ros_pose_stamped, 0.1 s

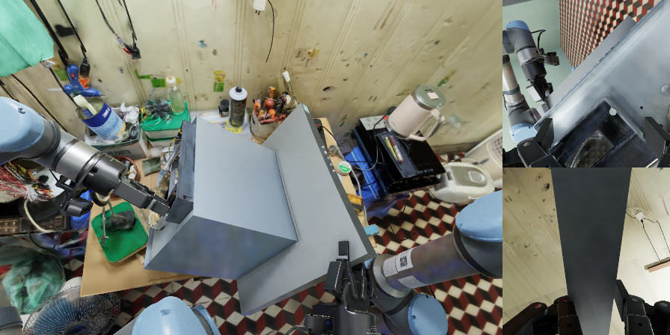R 184 -107 451, 96 -29 5, 23 83 50, 38. L 329 262 433, -48 -77 -41, 48 16 -86, 88. Camera 122 165 979, 46 -16 -87, -17 -98 9
right_pose: {position: {x: 0.1835, y: -0.1074, z: 0.4510}, orientation: {x: 0.276, y: 0.631, z: 0.084, w: 0.720}}
right_gripper: {position: 0.0380}
left_pose: {position: {x: 0.3290, y: 0.2618, z: 0.4334}, orientation: {x: -0.361, y: -0.759, z: 0.539, w: 0.059}}
left_gripper: {position: 0.0876}

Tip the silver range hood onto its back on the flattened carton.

right_pose: {position: {x: 0.1855, y: -0.1089, z: 0.4520}, orientation: {x: 0.271, y: 0.633, z: 0.085, w: 0.721}}
right_gripper: {position: 0.0000}
left_pose: {position: {x: 0.3271, y: 0.2589, z: 0.4352}, orientation: {x: -0.361, y: -0.757, z: 0.541, w: 0.061}}
left_gripper: {position: 0.0872}
